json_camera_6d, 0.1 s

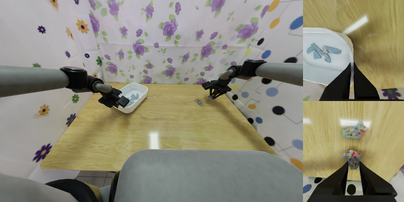R 415 -34 571, 0 70 71, -10 -71 70, 29. L -200 30 492, 7 62 78, -48 71 -52, 5. Base. Camera 436, 1 -70 -71
{"right": {"position": [0.415, -0.034, 0.571], "rotation": [-0.995, 0.070, -0.075, -0.103, -0.708, 0.699], "gripper": 0.029}, "left": {"position": [-0.200, 0.030, 0.492], "rotation": [0.874, 0.342, -0.344, -0.481, 0.708, -0.518], "gripper": 0.005}, "base": [0.000, 0.000, 0.000]}

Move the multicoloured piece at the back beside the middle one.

{"right": {"position": [0.368, -0.030, 0.555], "rotation": [-0.988, -0.113, 0.101, 0.152, -0.716, 0.682], "gripper": 0.000}, "left": {"position": [-0.211, 0.026, 0.496], "rotation": [0.942, 0.239, -0.236, -0.333, 0.755, -0.565], "gripper": 0.000}, "base": [0.000, 0.000, 0.000]}
